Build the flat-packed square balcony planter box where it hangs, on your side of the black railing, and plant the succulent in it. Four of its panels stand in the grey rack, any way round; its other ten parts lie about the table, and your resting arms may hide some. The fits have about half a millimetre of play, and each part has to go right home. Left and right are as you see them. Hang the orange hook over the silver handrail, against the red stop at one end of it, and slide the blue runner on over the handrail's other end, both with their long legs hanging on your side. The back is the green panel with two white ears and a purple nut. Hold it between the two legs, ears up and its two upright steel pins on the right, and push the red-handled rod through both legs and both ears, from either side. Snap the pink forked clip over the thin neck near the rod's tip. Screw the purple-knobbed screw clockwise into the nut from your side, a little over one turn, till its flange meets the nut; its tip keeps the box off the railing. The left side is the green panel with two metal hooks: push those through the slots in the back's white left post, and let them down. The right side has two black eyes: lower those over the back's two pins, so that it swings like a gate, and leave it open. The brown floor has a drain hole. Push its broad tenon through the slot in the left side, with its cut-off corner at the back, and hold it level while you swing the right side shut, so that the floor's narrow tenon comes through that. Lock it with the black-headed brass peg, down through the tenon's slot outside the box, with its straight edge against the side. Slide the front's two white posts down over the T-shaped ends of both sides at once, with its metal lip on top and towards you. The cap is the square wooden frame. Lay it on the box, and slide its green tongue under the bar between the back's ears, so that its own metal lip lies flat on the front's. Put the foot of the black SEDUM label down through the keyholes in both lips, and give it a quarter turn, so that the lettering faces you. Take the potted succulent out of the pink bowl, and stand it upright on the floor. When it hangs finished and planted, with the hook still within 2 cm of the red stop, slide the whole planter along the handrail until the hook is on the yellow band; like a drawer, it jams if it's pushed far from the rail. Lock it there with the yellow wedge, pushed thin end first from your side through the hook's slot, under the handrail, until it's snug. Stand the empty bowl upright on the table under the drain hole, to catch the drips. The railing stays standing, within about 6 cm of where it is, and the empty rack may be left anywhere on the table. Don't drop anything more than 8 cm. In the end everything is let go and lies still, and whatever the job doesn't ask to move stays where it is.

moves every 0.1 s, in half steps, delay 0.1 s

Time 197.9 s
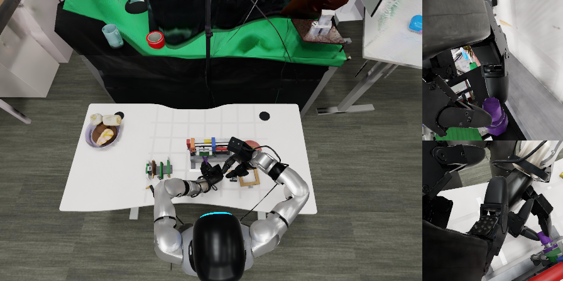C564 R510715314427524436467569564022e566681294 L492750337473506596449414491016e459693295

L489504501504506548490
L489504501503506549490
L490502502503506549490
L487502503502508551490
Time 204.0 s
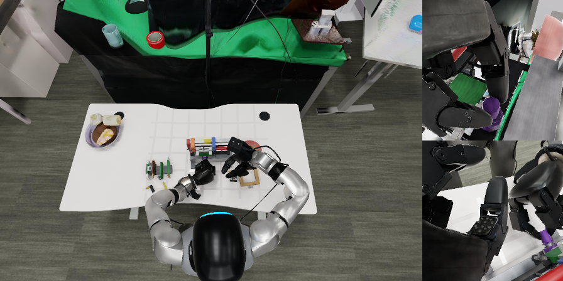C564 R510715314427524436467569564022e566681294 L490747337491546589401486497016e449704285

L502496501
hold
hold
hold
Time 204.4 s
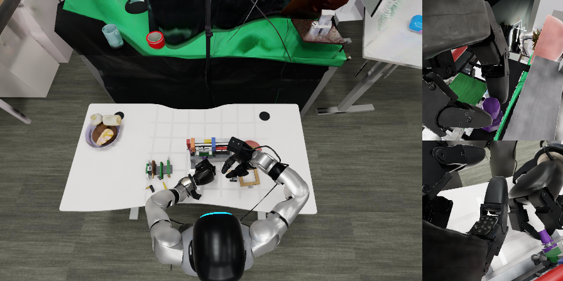C564 R510715314427524436467569564022e566681294 L491747337491546588401487497016e449704285

L500498503502500504490
L500498503504500508490
L500498500506502524490
L501498498510502535490
L501498498511502543490
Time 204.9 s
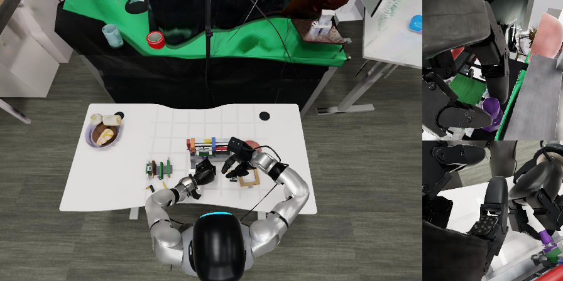C564 R510715314427524436467569564022e566681294 L491747337487544589402480496016e449703286

L500500500512502544490
L500500500513504547490
L500500500513504547490
L499500502511506549490
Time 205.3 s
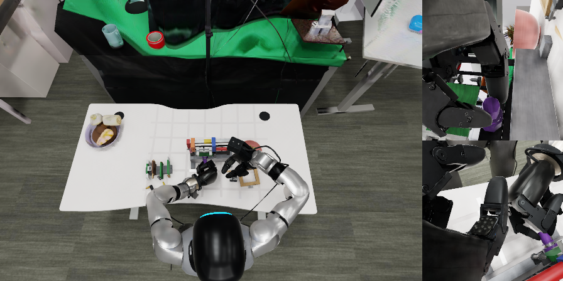C564 R510715314427524436467569564022e566681294 L491747337478534591411456495016e451699290

L499500502511506549490
L499500502510508550490
L499500502510508550490
L499500502510508550490
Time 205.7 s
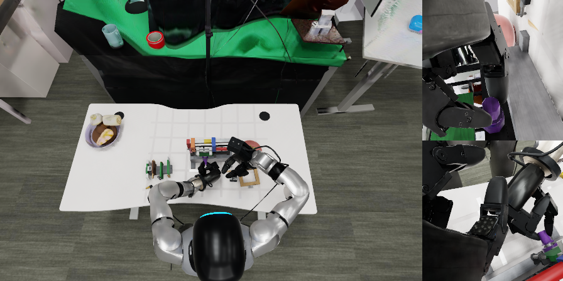C564 R510715314427524436467569564022e566681294 L491748337473523594426433495016e454695293

L496500502509508549490
L496500502509510549490
L496500502507510550490
L496500502507512550490
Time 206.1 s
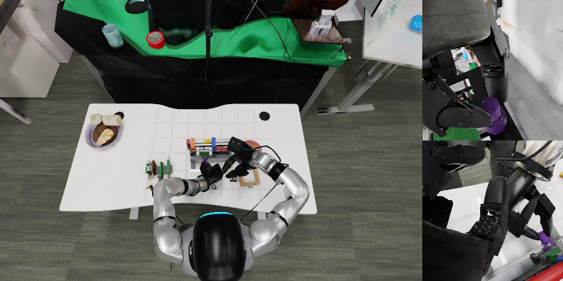C564 R510715314427524436467569564022e566681294 L491749337473511596447416495016e459691296

L496500502505512551490
L495500503505510551490
L493500502505510551490
L492500504503510549490
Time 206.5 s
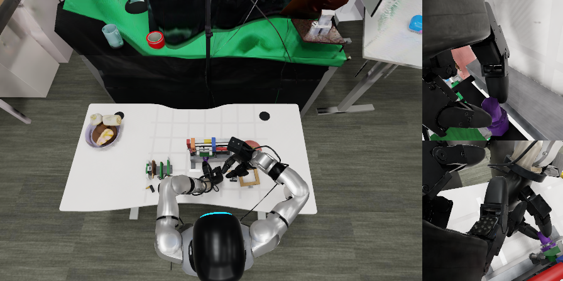C564 R510715314427524436467569564022e566681294 L491750337478503597472404496016e465688297

L491500505503510549490
L491500505501510548490
L491500505500510547490
L491500505500508537490e513506497
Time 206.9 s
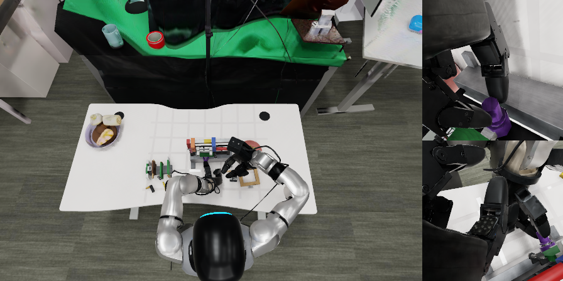C564 R510715314427524436467569564022e566681294 L491750336485497599498400497016e471687298

L491500505501506527490e504508498
L495498506503504515490
L495500506502502510490
L495500506
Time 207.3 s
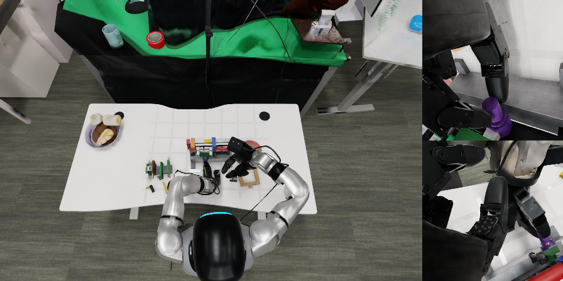C564 R510715314427524436467569564022e566681294 L490750336488496599510401498016e472687297

L495500506
L495500503
L495500503
L495500503
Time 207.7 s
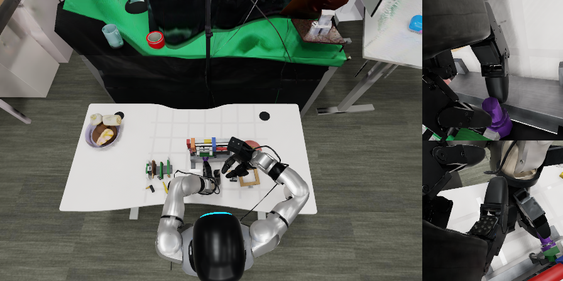C564 R510715314427524436467569564022e566681294 L490750337488496599511401497016e473687297

L496500502
hold
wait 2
L499498502500500500515
L499498502500500500515
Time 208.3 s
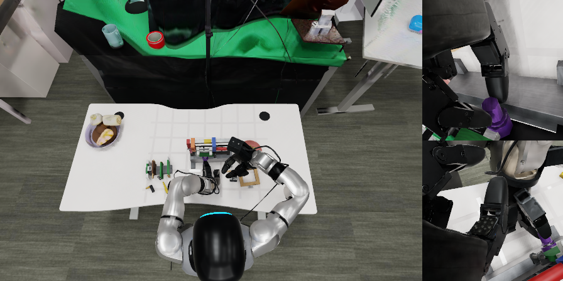C564 R510715314427524436467569564022e566681294 L489751337488495599512401497016e473687297

L499498502500500500512
L500498500500500500508
L500500500500500500506
L500500500500500500505
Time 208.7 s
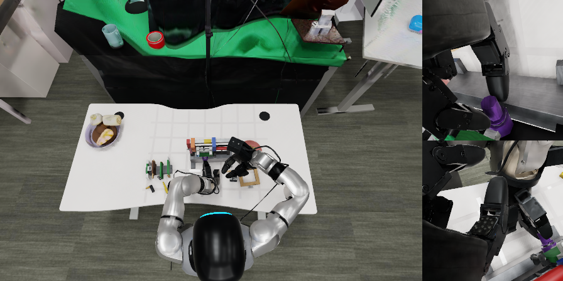C564 R510715314427524436467569564022e566681294 L489751337488495599512401497021e472687297

L500500500500500500505
L500500500500500500505
L500500500500500500505
L500500500500500500505
L503500500501500496500
L503500500499498492500
L503500500501496480500
L507500498500496469500
L508502496499494460500
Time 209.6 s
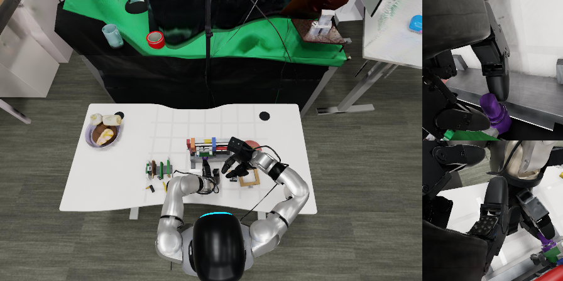C564 R510715314427524436467569564022e566681294 L489750337486495599506400496022e471687298

L509502495499492457500
L511502496499490455500
L511500496497490453500
L511498496497492453500
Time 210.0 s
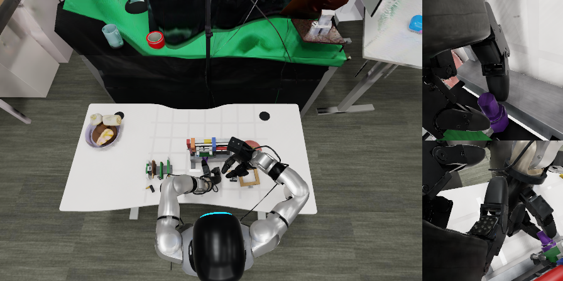C564 R510715314427524436467569564022e566681294 L489750337480499598483401495022e465688297

L511498496496492452500
L513498497496492452500
L514498499496492452500
L514496499496494452500e484510494
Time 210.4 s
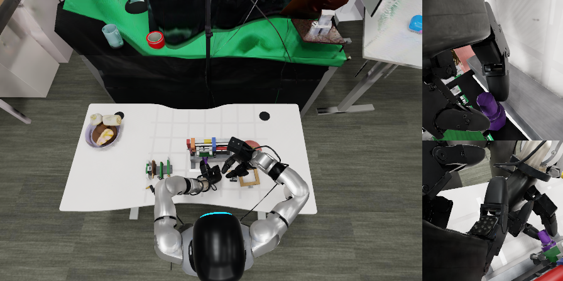C564 R510715314427524436467569564022e566681294 L489750337474507596460409496022e459690296

L513494500494492451500e487510494
L507496501494490451500
L502498501493490452500
L506498502491492451500
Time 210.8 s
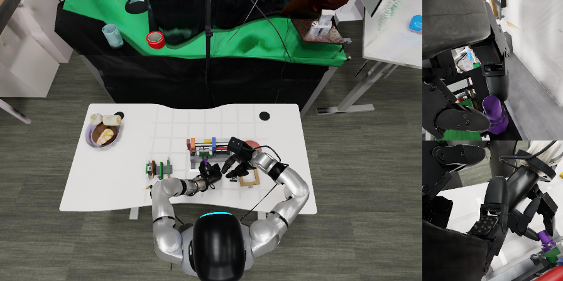C564 R510715314427524436467569564022e566681294 L491749337474516595438422496022e456692295

L507494504491492451500
L507492504491492451500
L507490504491492451500
L507490504491492451500
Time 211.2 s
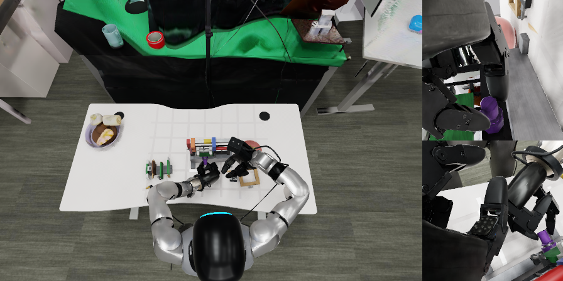C564 R510715314427524436467569564022e566681294 L491749337476528593420440498022e452696292

L507490504490492450500
L506490505490494450500
L504490508491494451500
L502490507492494454500
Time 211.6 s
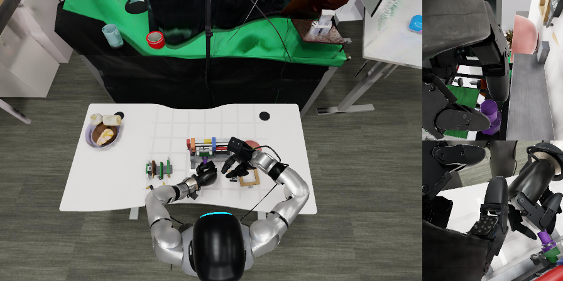C564 R510715314427524436467569564022e566681294 L491748336483540590407463499022e450700289

L501490508492494457500
L499490507494496466500
L499490507495496475500
L502492504497496485483
